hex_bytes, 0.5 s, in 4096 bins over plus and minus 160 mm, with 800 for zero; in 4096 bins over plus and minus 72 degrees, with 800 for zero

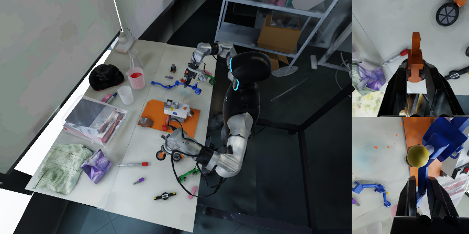R 52 754 681, -33 87 -35, -29 -45 -84, 10. L -49 744 295, -30 94 13, 75 32 -58, 18. Camera 902, 0 85 53, 100 0 0

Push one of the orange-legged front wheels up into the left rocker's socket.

690CEA6815A08DBB1AFFFDB553274E9408C97DFFFF
